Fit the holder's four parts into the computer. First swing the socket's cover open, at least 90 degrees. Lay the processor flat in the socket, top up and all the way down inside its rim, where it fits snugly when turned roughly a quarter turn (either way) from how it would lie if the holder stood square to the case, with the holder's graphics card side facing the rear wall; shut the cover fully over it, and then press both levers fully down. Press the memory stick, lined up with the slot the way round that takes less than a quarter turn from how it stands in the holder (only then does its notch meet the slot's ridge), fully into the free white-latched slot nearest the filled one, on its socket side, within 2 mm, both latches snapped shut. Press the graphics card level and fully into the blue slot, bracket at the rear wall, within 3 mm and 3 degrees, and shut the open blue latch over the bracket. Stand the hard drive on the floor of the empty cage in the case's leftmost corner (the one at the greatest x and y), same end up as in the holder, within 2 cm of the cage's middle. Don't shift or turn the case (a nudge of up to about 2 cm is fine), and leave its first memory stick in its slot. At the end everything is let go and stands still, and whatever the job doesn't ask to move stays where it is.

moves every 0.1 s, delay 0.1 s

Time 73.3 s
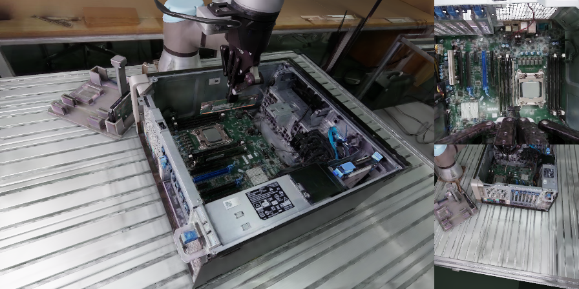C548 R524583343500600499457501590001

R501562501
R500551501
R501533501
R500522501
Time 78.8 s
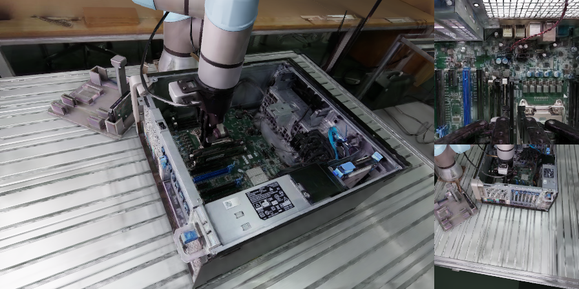C548 R512609341500600500456500590013

R496503497
R500503498
R500503499
R500502500
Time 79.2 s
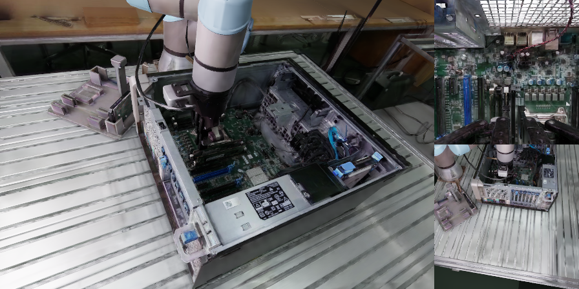C548 R511610339500600499456500590013

R500502501
R500498502
R500494501
R498486501
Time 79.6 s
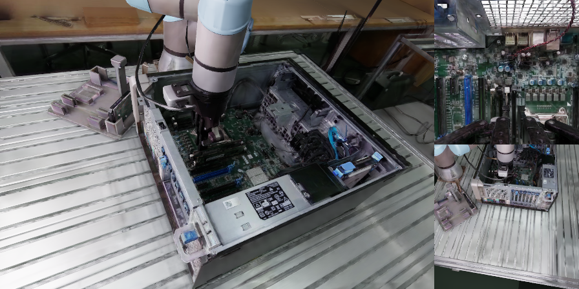C548 R511610340500600500456500590013

R496480497
R495481497
R497487497
R498493498
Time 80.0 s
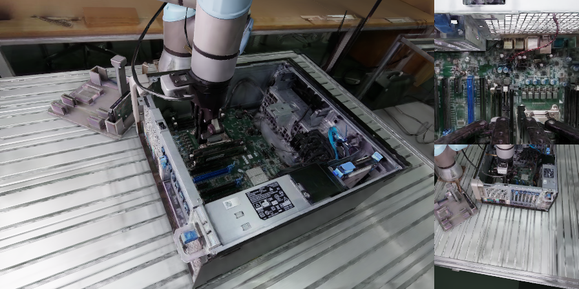C548 R509603339500600500456500590013

R499496499
R499498499
hold
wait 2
R499493499500504500519
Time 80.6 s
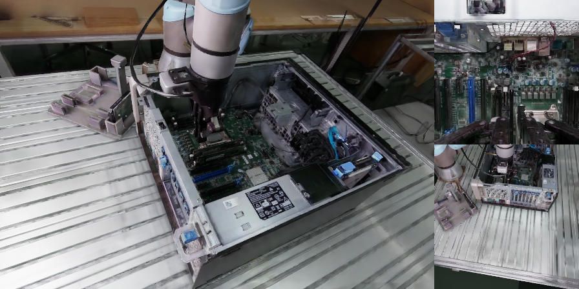C548 R509603339500600500456500590013

R498488500500507499519
R495473500498515498517
R493462500497521497500
R488446501496532497500
